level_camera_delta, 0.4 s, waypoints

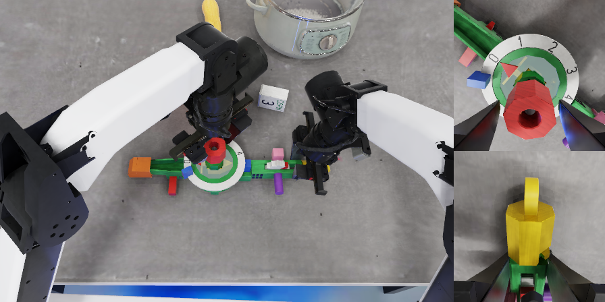R 146 681 318, -26 97 -1, 1 -1 -100, 30. L -13 595 316, 0 100 -2, 76 1 65, 54. Camera 706, 1 89 46, 100 -2 0

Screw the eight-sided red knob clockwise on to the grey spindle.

R500500500500500500470 L500499501500393500501
